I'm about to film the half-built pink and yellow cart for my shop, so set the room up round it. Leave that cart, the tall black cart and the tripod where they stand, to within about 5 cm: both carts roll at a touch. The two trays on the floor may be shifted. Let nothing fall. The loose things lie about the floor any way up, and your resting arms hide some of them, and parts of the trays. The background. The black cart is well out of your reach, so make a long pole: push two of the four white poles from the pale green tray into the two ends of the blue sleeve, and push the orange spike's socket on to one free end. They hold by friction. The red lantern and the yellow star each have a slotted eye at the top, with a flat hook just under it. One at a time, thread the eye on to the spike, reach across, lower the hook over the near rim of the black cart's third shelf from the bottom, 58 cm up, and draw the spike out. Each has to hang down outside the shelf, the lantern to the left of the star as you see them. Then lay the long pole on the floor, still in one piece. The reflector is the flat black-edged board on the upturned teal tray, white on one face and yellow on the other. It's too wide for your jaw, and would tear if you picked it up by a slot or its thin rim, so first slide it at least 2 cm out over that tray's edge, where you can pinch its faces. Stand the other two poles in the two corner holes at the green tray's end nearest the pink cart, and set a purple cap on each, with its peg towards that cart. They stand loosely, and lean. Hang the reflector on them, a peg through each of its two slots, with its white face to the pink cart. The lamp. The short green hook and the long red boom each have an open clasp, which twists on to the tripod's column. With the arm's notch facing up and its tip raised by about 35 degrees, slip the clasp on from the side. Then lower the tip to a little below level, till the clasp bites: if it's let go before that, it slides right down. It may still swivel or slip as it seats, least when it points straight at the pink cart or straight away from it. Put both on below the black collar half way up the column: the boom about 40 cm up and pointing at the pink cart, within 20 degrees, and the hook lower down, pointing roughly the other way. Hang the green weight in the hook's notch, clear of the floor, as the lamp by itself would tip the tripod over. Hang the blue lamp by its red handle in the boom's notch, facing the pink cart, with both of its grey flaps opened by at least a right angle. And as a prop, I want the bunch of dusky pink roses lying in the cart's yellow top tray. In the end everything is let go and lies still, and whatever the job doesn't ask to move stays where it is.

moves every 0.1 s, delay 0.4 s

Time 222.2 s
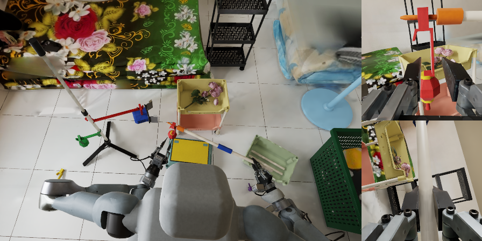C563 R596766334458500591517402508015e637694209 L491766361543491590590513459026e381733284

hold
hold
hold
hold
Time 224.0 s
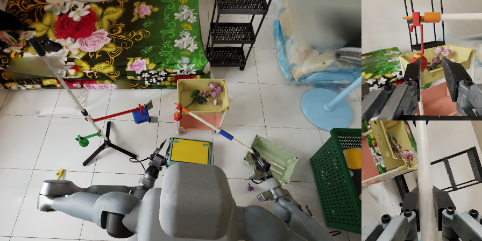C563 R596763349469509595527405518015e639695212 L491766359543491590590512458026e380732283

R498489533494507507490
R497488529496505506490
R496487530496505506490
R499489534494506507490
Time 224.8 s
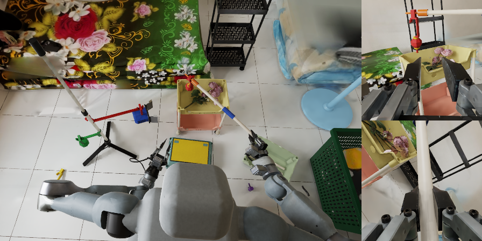C563 R597759373485525596549418529015e647701229 L491766359543491590590512458026e380732283

R500487531497505506490
R502489535495507507490
R500487532497506505490
R501486532498506506490
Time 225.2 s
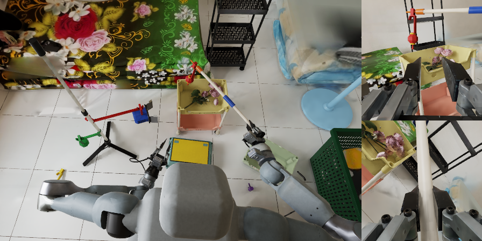C563 R595756384490531595560426530015e650701244 L491766359543491590590512458026e380732283

R502488534496507508490
R502487532497506506490
R502486533498506506490
R502488535496507507490
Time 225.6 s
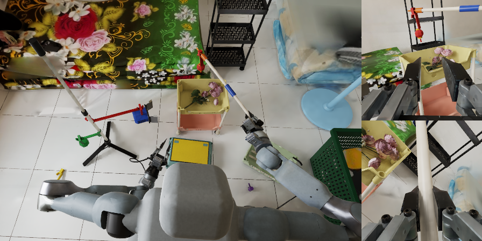C563 R595754394495537593569434530015e651698257 L491766359543491590590512458026e380732283

R503487532497506506490
R503485533498507507490
R504488535497508508490
R502487532498506506490
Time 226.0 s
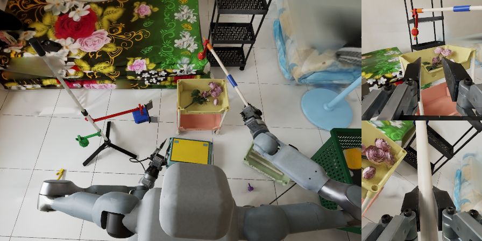C563 R594751407499544590579445527015e650693273 L491766359543491590590512458026e380732283

R504489532498507507490
R503490535497508509490
R502489532498506507490
R504489532499507507490
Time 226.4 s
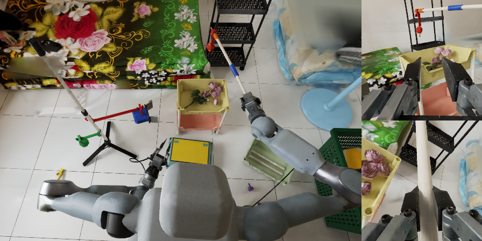C563 R594748418502547588586454523015e647690284 L491766359543491590590512458026e380732283

R504491534498508509490
R502491531498507508490e485487525
R504490529499507507490e485486522
R504489528499506506490
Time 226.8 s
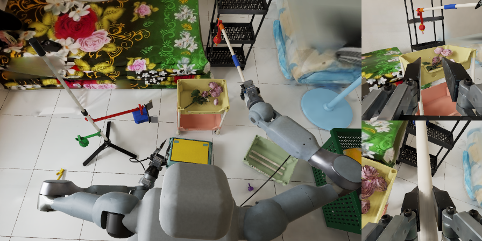C563 R594745429505552585592465516015e642687295 L491766359543491590590512458026e380732283

R504489526500506506490
R504492516500504504490
R502496512500503503490
R502497512499503503490e492491509
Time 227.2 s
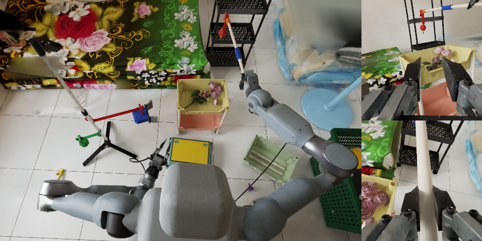C563 R593743440506555583597476508015e637684303 L491766359543491590590512458026e380732283

R501496513500503503490e491489509
R502494512501502502490
R502494509500502502490
R501495508500502502490
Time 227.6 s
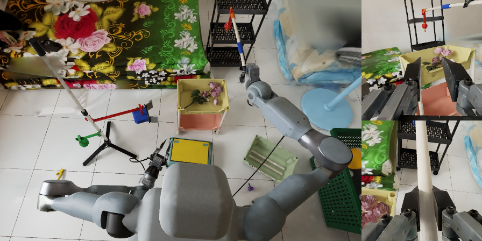C563 R593741446507557582598482504015e634683308 L491766359543491590590512458026e380732283

R501495509500501502490
R501496509500502502490
R501498507e494492505
R500498504e496492502
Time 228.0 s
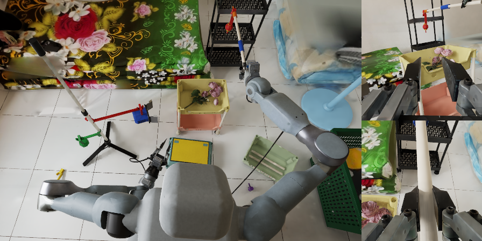C563 R593740450508557582599485501015e631680311 L491766359543491590590512458026e380732283

R502497502
R501496502
R500497501
R500497501
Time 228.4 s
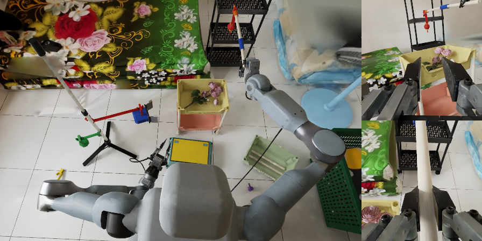C563 R593740451508558581599487500015e630680313 L491766359543491590590512458026e380732283

R500497501
R500496501
R500496501
R500498501
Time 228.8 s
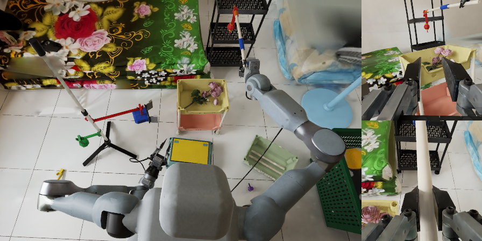C563 R594740452508558581599487500015e629679313 L491766359543491590590512458026e380732283

hold
hold
hold
hold
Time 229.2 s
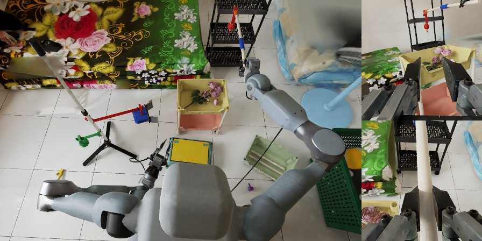C563 R594740452508557581599487500015e629679313 L491766359543491590590512458026e380732283

hold
hold
hold
hold
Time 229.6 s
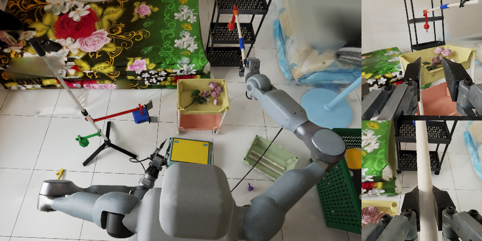C563 R594739452508557582599487500015e629679313 L491766359543491590590512458026e380732283

hold
hold
hold
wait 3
R501498508
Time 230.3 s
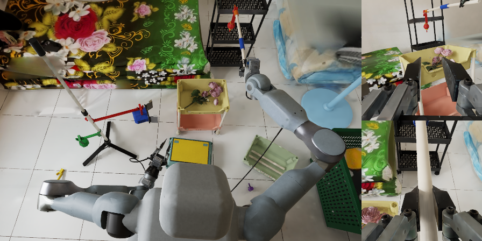C563 R594739452508557582599487500015e629679313 L491766359543491590590512458026e380732283

R502496516
R503497519
R504499518
R503501516
R503501516
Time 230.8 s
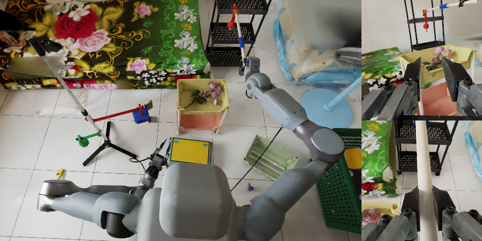C563 R593738455507557582599487500015e628678314 L491766359543491590590512458026e380732283

R503502515e487495510
R503503515e487495510
R503506512
R503508509
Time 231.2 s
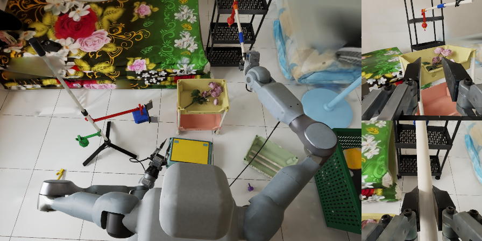C563 R594737462508557582599487500015e623678319 L491766359543491590590512458026e380732283

R502515503
R502517500
R502517499
R501515499
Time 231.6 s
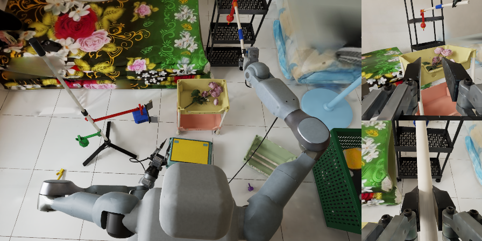C563 R594738467508557582599487500015e619677322 L491766359543491590590512458026e380732283

R501513499
R501511499e498498501
R501511499e498498501
R501510499
